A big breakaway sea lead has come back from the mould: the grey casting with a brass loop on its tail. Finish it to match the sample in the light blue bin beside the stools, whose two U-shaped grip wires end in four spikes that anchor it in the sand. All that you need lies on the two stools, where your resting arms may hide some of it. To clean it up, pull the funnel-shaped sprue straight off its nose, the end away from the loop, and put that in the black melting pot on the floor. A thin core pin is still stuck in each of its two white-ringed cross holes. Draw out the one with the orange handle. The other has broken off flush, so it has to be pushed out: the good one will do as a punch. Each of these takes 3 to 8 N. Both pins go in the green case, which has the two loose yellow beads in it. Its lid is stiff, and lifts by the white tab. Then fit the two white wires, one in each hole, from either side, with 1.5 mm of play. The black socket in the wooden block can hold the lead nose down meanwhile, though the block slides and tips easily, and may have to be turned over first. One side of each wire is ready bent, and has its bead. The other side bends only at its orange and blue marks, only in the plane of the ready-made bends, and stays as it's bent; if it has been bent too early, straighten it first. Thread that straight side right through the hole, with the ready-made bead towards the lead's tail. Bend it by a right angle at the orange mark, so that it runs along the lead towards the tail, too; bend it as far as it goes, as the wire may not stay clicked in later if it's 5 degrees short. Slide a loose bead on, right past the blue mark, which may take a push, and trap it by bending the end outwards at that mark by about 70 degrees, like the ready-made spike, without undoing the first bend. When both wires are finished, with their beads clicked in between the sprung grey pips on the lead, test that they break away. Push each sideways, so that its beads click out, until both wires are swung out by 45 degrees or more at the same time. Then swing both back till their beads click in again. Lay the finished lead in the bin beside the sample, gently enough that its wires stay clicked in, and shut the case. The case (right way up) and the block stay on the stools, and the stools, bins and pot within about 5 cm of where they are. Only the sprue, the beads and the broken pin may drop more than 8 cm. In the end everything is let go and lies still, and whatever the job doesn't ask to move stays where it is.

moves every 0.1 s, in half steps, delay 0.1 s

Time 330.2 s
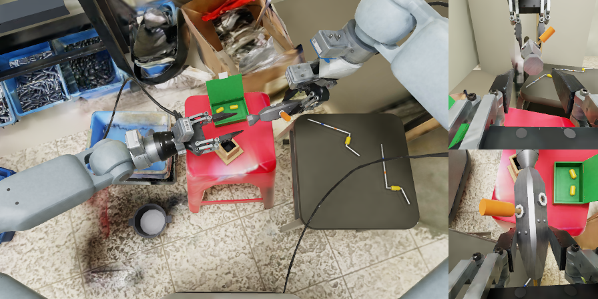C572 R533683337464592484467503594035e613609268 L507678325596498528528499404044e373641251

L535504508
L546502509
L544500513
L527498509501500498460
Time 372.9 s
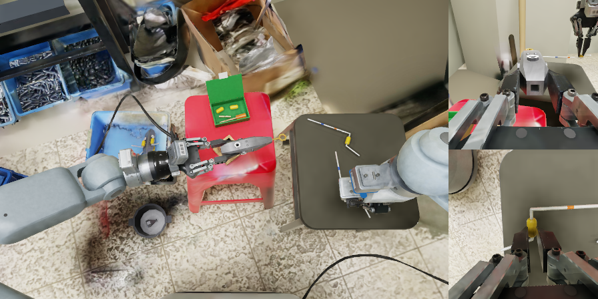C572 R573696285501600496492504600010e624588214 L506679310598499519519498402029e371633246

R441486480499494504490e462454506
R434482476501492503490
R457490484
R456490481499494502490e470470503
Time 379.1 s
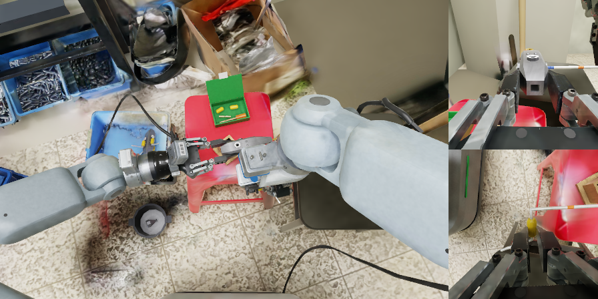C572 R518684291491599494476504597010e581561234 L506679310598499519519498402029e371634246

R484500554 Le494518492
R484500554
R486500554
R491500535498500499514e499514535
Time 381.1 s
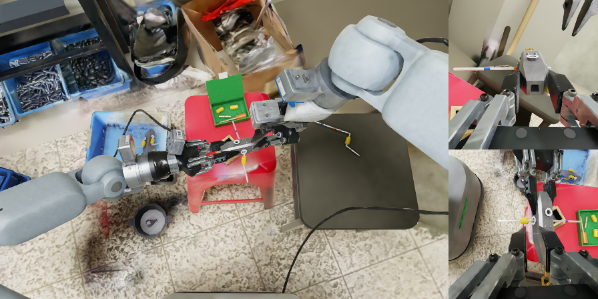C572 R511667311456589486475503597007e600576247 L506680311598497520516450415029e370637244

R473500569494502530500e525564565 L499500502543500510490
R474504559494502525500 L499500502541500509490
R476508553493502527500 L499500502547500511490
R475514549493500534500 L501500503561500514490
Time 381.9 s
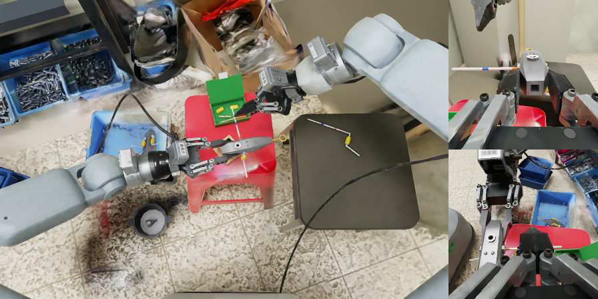C572 R502671327422559478474502597000e608599266 L506679309598499519519498402029e370637244

R491522501494502523500 Le497512495
R496514501496500513500 Le496514492
R496510501496500511500
R496508501497500514500
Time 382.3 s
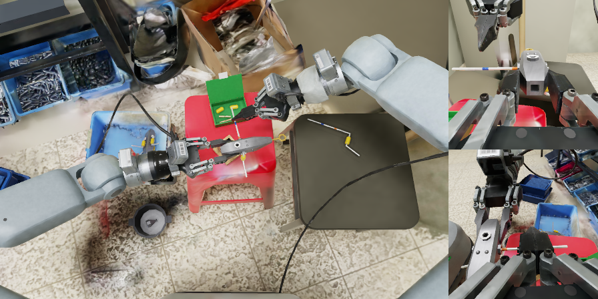C572 R500675327415547477474502597000e612609269 L506679310598499519519498402029e369638243

R498516499497502514500
R498514499497502514500
R496512501497500514500
R496512501497500509500
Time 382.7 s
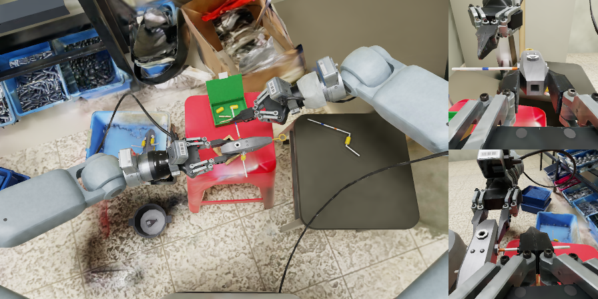C572 R500678327411538476475501597000e613613270 L506679310598499519519498402029e369639243

R499506502
hold
hold
hold
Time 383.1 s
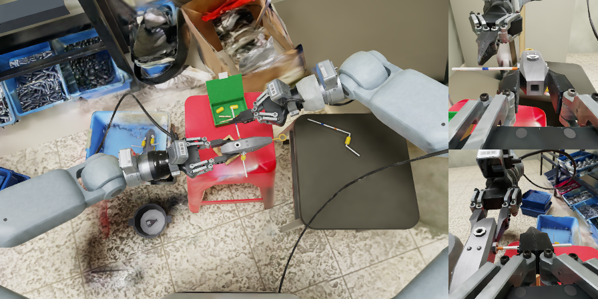C572 R499679327410536476475501597000e613616271 L506679310598499519519498402029e369639243

hold
L500500500528500505490
L500500500553500511490
L499498502561500514490
L499496502561500514490
L502490501561500512490
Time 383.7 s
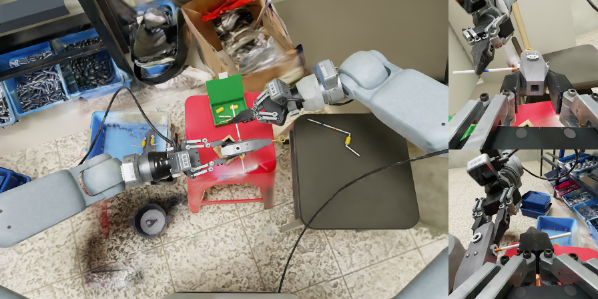C572 R499678327410535476475501597000e613616271 L506681309598502519517535408029e369639243

R502504501 L502486501562500510490e495520490
R502504501 L503486499562502510490e495520490
R502504501 L502488501562502510490
R502504501 L501488503561500512490
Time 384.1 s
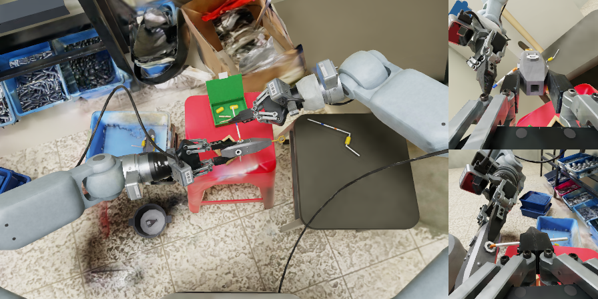C572 R499678327410535476474501597000e613616271 L506681307598504519510574434029e369642242

L501490504559498511490
L501488503548500508490
L503488499536502506490
L501488503534500505490
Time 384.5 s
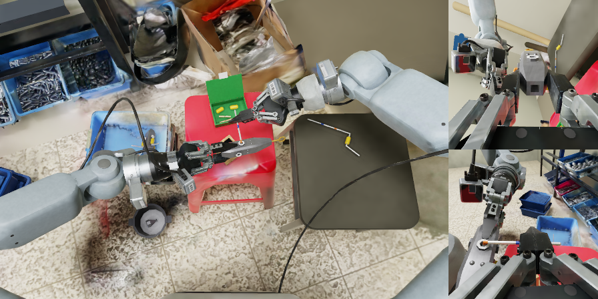C572 R499678327410535476475501597000e613616271 L506683307598506520501594467029e368643241

L501488504534498505490
L501490503534500505490e503488505
L502488501534500505490e502486507
L502490501520500503490
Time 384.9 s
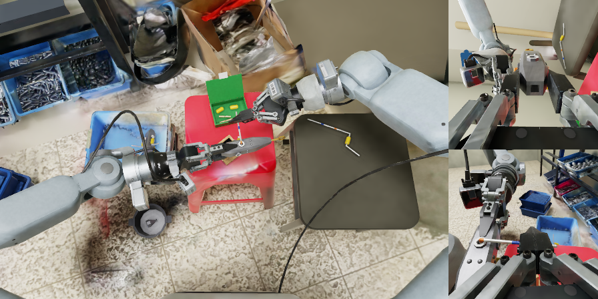C572 R499678327410535476475501597000e613616271 L506683307597506522496600492029e368643241

L502490501
R504492501 L503490499499500508490
R507484504501500498500 L503490499496500520490
R508474507503500497500 L503486497496500524490
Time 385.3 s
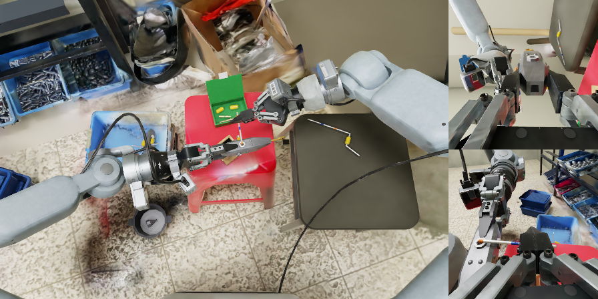C572 R500679327410536476475502597000e613615271 L506684307597512522489599495029e368641240

R506466508503498497500 L503486497496500524490
R506468508503498497500 L503486497497502514490
R502472507 L503486497
R501476504 L502496501
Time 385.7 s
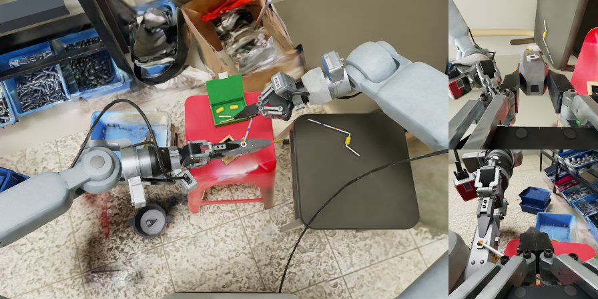C572 R502675329411539476475502597000e613613270 L506682306594526521476597492029e367638238

R500482506504498487500
R499482510508500475500
R496478513511498472500e483458494
R499484510509498472500e480464496
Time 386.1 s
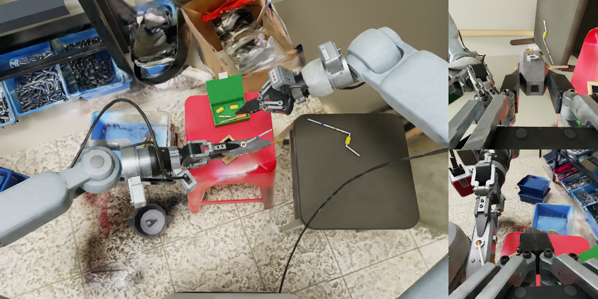C572 R503674331417551478475502597000e611608269 L507682306594526521475597492029e367638238

R494484506505498485500
R491482501
R496490499
R496490499
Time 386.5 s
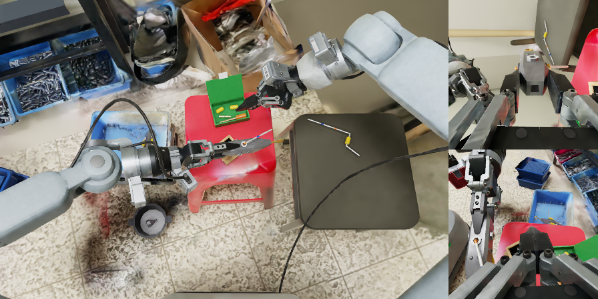C572 R503673332423560479475502597000e609604269 L507682307594525521476597492029e367638238

R496490499
R494492498
R494492498
R494490498
R494490498
R494492498
R494492498
R494490498
R494490498
R500508513506500489520
R503526528512502477520
R503530537515502469516
R505528535515502469505
R505528535514502471500e465476509
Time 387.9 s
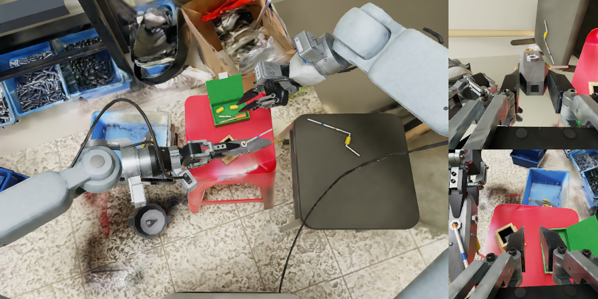C572 R505680337434574484477500597018e603599271 L507682307594525521476597492029e367638238

R507530536514504471500e465480511
R503528537514502471500
R501528534514502471500
R503532537514502471500
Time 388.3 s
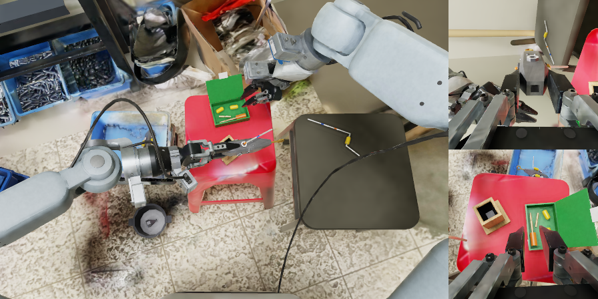C572 R507688345453588494479496598019e595595274 L507682307594525521476597492029e367638238

R505536535515502469500
R498546531513502475500
R490550524508502482500e466516527
R490552518505500485500e475526530
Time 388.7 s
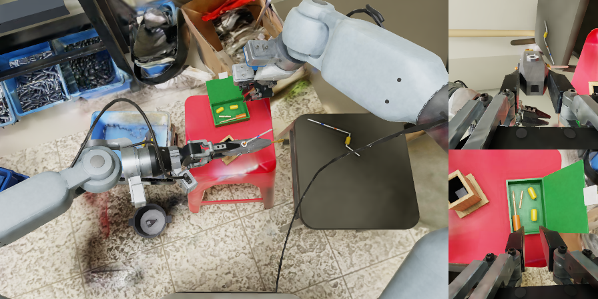C572 R509698352472596503480491597019e585592277 L507682307594525521476597492029e367638238

R480542508502500494500
R478530503
R483524501
R484520499
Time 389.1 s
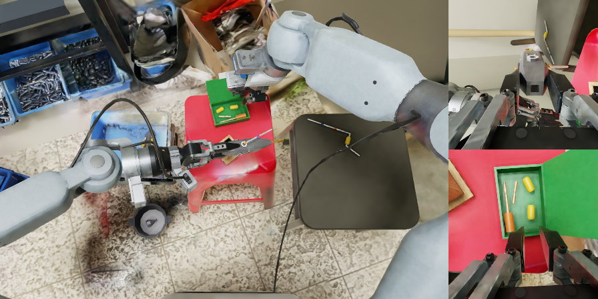C572 R508707354477597505480490597019e582597282 L507682307594525521476597492029e367638238

R485514499
R485512499e506520508
R487510500e508520509
R486508497
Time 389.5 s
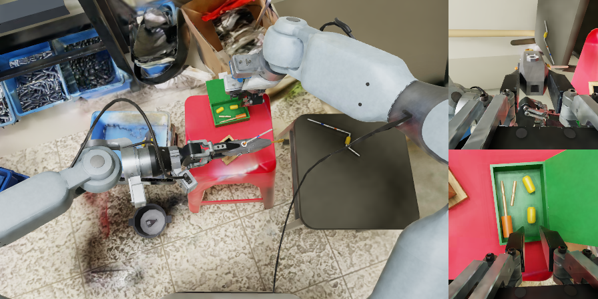C572 R507711355477597505480490597019e581600283 L507682307594525521476597492029e367638238

R487506500
R487504500
R488500498
R490496499
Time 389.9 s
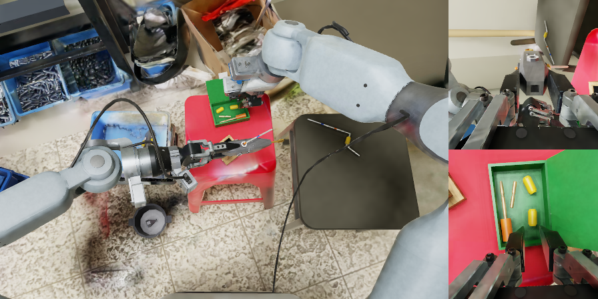C572 R506713355477597505480491598019e582602284 L507682307594525521476597492029e367638238

R490496499
R490496499
R490494499
R490494499
R490494499
R492496497
R494496498
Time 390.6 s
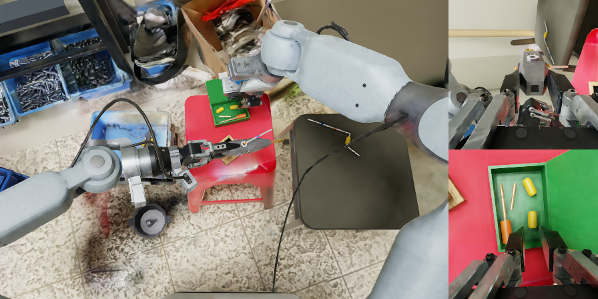C572 R505713355476597505480490597019e581602285 L507682307594525521476597492029e367638238

R496496499
R496498499
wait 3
R496506501
R495514503500502500500
R493522502500504500500
R495524503500506500500
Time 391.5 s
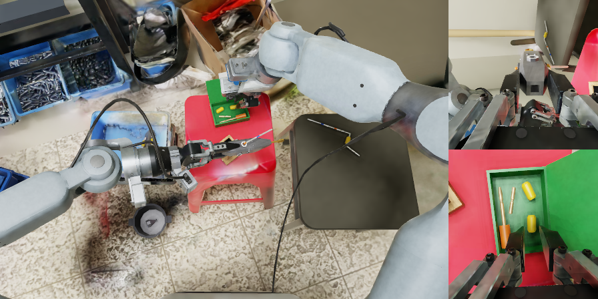C572 R504715355476597505481490598019e581603285 L507682307594525521476597492029e367638238

R498516499500502500481
R501508498498500499481e505512504
R501502498498500499489e506510502
R501502498500502500492
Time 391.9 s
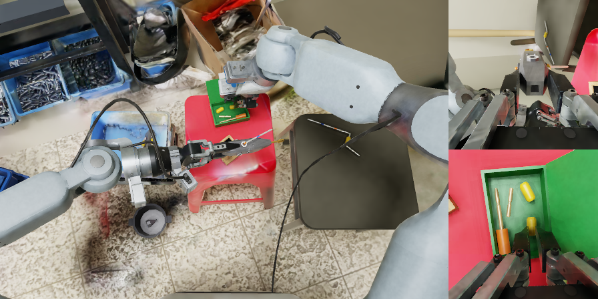C572 R503716355476597506482490598009e581604286 L507682307594525521476597492029e367638238

R504504499500502500492
R503504499500500500492
R512474496
R522444492498498499492
